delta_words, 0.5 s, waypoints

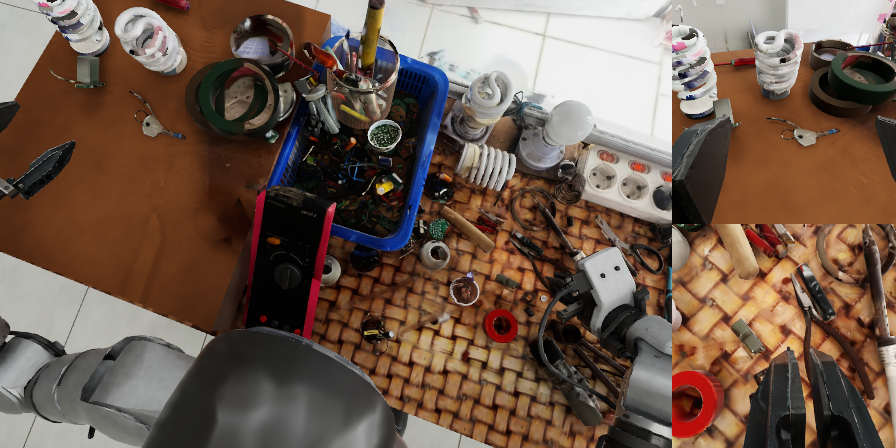R 311 626 60, -28 79 55, 90 2 43, 7. L -331 454 211, 54 27 80, 83 -1 -55, 80. Camera 689, 0 98 22, 100 0 0

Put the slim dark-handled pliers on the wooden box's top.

R right 4 down 54 away 7 tipnear 1 open 17 L right 0
